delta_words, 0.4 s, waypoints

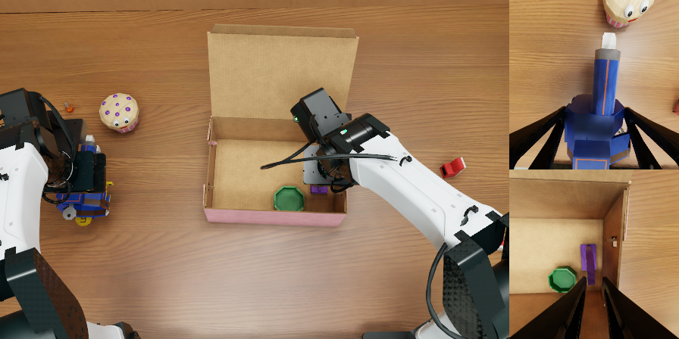R 141 810 298, 7 98 21, 100 -6 -4, 20. L -311 795 275, -2 99 16, 100 1 6, 74. Camera 902, 0 94 35, 100 0 0

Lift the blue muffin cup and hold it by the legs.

R left 12 up 26 away 10 tipaway 4 ccw 2 tipleft 4 close 1 L right 58 up 36 near 6 tipaway 4 cw 12 tipleft 1 close 41
